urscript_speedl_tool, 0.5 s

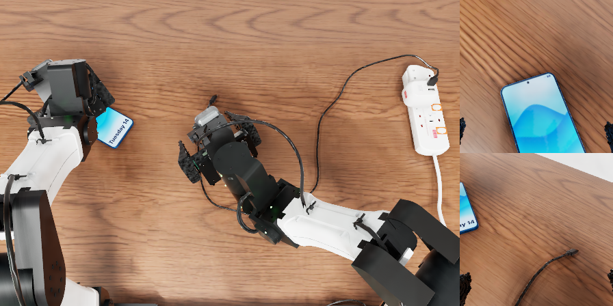R -43 763 313, -45 41 79, 83 -13 54, 95. L -315 791 385, -39 73 56, 78 -6 62, 94. Camera 889, 0 94 34, 100 0 0

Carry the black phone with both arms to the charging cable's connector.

speedl(in_tool([0.016, -0.096, 0.098, 0.32, -0.17, -0.10]), a=5) # right
rq_move(0) # right
speedl(in_tool([-0.006, 0.011, 0.060, 0.24, -0.34, -0.22]), a=5) # left
rq_move(2) # left
